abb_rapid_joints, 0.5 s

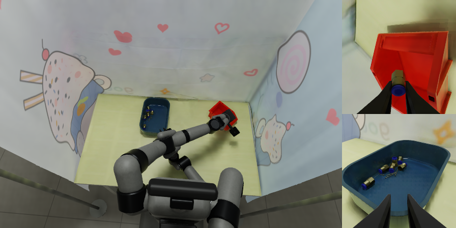R joints 21 18 -41 -116 -7 11 7, 412 104 76, 82 54 -18, 55 -84 0, 20. L joints -34 -24 -61 -49 -72 11 -44, 528 -271 83, 53 -35 -78, -41 70 -59, 16. Camera -100 34 1182, 49 2 -87, 8 -100 2
T_ROB_R: MoveAbsJ [20.9,17.8,-41.1,-116.3,-7.2,10.5,6.9], vmax, fine, tool0;
T_ROB_R: g_MoveTo 20.2;
T_ROB_L: MoveAbsJ [-34.2,-23.9,-60.9,-49.2,-72.3,11.3,-44.4], vmax, fine, tool0;
T_ROB_L: g_MoveTo 16.1;

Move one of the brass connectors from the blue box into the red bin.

T_ROB_R: MoveAbsJ [21.1,18.1,-41.4,-116.3,-7.0,12.0,6.9], vmax, fine, tool0;
T_ROB_R: g_MoveTo 20.5;
T_ROB_L: MoveAbsJ [-23.3,-40.2,-32.3,-30.6,-108.2,0.0,-36.6], vmax, fine, tool0;
T_ROB_L: g_MoveTo 0.0;
